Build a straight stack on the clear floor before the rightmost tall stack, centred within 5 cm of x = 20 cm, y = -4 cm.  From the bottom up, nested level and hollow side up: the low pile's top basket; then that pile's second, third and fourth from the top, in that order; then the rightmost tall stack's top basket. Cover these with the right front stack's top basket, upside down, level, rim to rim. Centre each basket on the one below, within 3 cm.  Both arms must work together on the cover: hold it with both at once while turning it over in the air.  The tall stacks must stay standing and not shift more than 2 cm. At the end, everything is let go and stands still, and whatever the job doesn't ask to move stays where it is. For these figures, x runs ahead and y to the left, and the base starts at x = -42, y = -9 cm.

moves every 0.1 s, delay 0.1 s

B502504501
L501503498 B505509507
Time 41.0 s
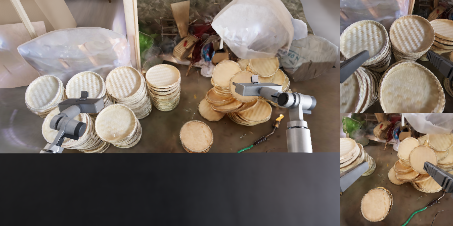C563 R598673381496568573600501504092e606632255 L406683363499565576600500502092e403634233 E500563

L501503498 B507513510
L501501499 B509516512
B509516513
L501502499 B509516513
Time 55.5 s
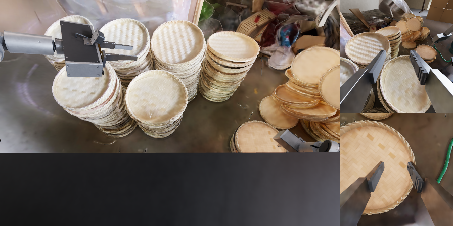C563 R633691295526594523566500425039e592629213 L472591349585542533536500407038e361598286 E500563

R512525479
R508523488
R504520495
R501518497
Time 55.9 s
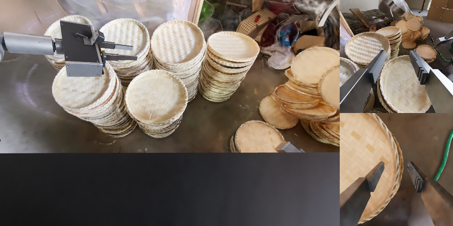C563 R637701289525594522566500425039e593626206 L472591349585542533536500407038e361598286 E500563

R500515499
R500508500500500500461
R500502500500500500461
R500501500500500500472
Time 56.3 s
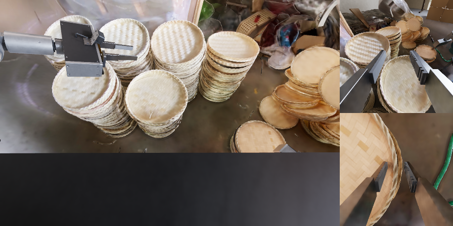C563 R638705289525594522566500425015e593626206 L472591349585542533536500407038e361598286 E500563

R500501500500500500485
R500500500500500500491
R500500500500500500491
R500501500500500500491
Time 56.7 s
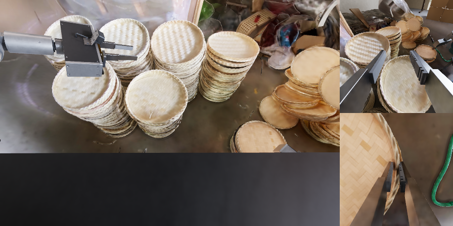C563 R638705289525594522566500425010e593626206 L472591349585542533536500407038e361598286 E500563

R500496500
R500491500
R500483500
R500476500
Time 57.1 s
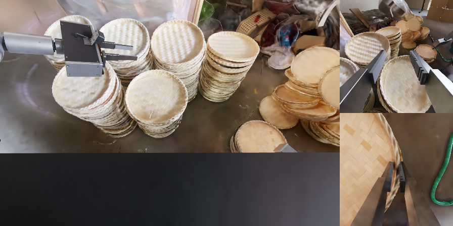C563 R637701289525594522566500425009e593626206 L472591349585542533536500407038e361598286 E500563

R500480500
R500488500
R500495500
hold
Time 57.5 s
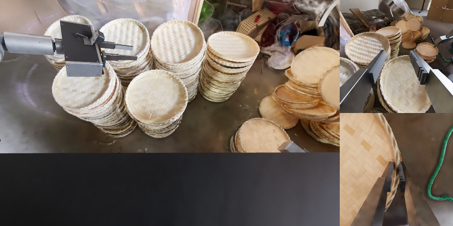C563 R637695289525594522566500425009e593626206 L472591349585542533536500407038e361598286 E500563

hold
hold
R494500503
R489500506
R476500512501502500491
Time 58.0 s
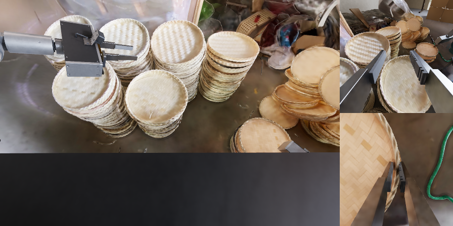C563 R636695290525594522566500425009e591627207 L472591349585542533536500407038e361598286 E500563

R464500518
R455501523501502500492
R447500527501503500491
R444500528501503500491
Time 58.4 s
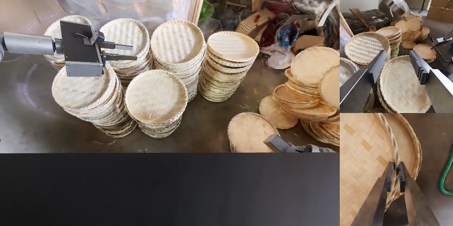C563 R617694299527594522563501422009e580628214 L472591349585542533536500407038e361598286 E500563

R444500528502503500492
R446500527502503500492
R446500528
R447507527501503500492
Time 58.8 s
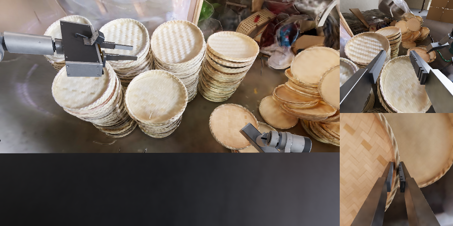C563 R594695310528593522559502419009e566627223 L472591349585542533536500407038e361598286 E500563

R446512528502504500492
R456528522
R465542518
R481550511
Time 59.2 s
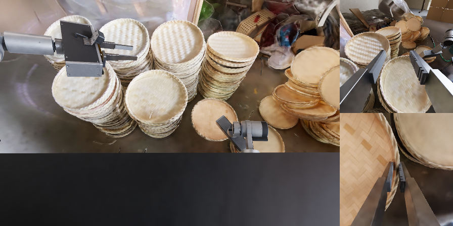C563 R573707320528593523556503417009e558625232 L472591349585542533536500407038e361598286 E500563

R494558503
R500551501
R501542501
R501530501
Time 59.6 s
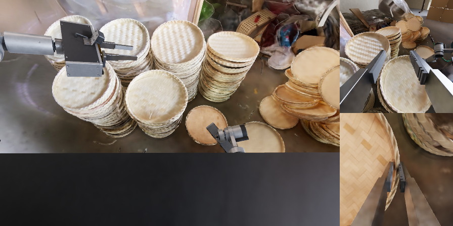C563 R571728321528593523556504417009e562627238 L472591349585542533536500407038e361598286 E500563

R501519502
R500514501
R500512501
R500507500500500500529
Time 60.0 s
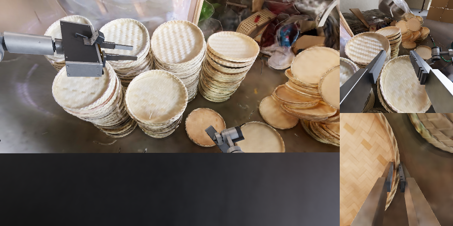C563 R571735321528593523556504417009e564627242 L472591349585542533536500407038e361598286 E500563

R501501501501500500529
R500500500500500500522
R500501499500500500509
hold
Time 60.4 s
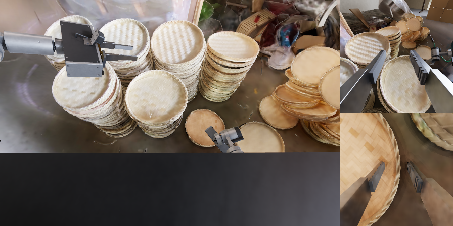C563 R571735321528593524556504417038e564628242 L472591349585542533536500407038e361598286 E500563

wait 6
R500493500
R500487500
R500471501
R499458500
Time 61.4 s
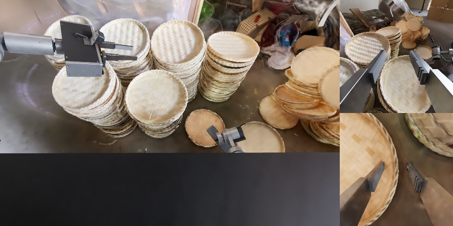C563 R573728321529593524556504417038e562627239 L472591349585542533536500407038e361598286 E500563

R499447501
R499440498
R509442495
R520447492499499500500
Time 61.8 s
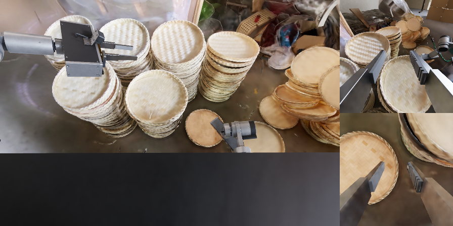C563 R574704321528593524556504418038e559626233 L472591349585542533536500407038e361598286 E500563

R538465486499498500500
R553484482498497501500
R559492480498497500500
R561494480499496500500
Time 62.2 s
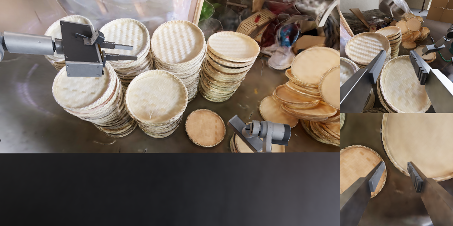C563 R594693314527594523560502420038e566627227 L472591349585542533536500407038e361598286 E500563

R559496479498496500500
R562495479498497500500
R554495482499497500500
R546496485499497500500
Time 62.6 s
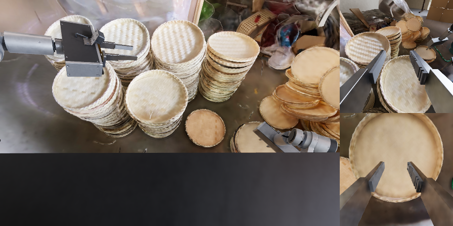C563 R619691305525594522564501424038e580630222 L472591349585542533536500407038e361598286 E500563

R532498489
R520498493
R508499497
R502500499
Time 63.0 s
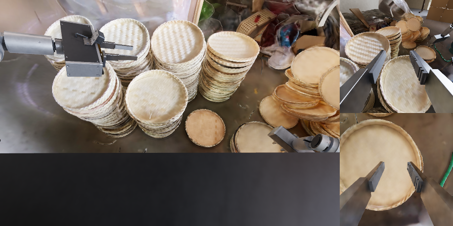C563 R628691302524594522566500425038e587630220 L472591349585542533536500407038e361598286 E500563

hold
hold
R503504496
R507508492500499500500
R515516481
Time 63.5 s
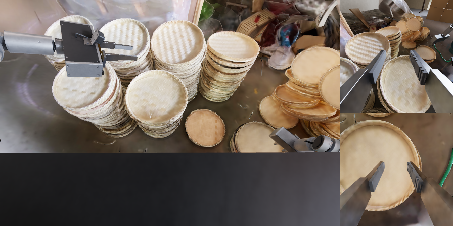C563 R630692301525594522566500425038e588630217 L472591349585542533536500407038e361598286 E500563

R521523473
R518524476
R514523481
R508521489
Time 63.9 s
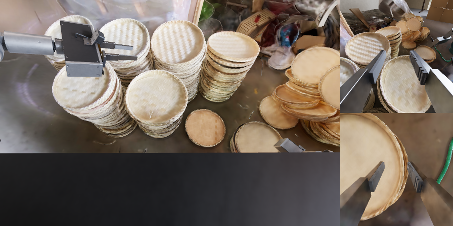C563 R637701291525594522566500425038e591628210 L472591349585542533536500407038e361598286 E500563

R504521494
R501517498
R500514500
R500508500500500500462
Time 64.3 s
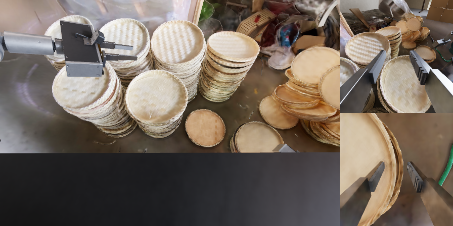C563 R639709289525594522566500425038e591627208 L472591349585542533536500407038e361598286 E500563

R500502500500500500462
R500500501500500500473
R500500501500500500486
R500500500500500500490
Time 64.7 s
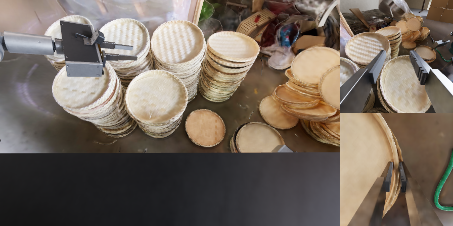C563 R639710289524595522566500425011e591627208 L472591349585542533536500407038e361598286 E500563

R500501500500500500490
R500501500500500500490
R500495500
R500491500
R500483500
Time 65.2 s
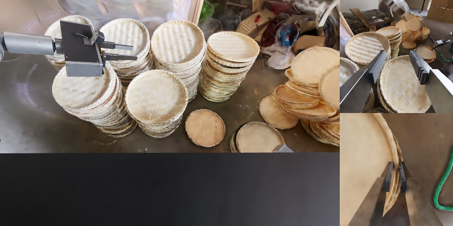C563 R638708290525594522566500425011e591627208 L472591349585542533536500407038e361598286 E500563

R500476500
R500480500
R501487500
R501495500
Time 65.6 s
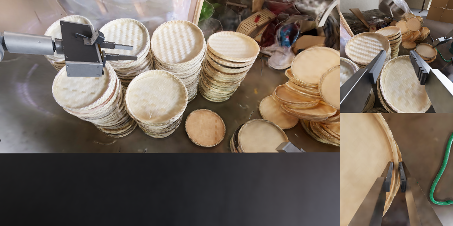C563 R638700290524595522567500425011e592627208 L472591349585542533536500407038e361598286 E500563

hold
hold
hold
R494500503
R488500506
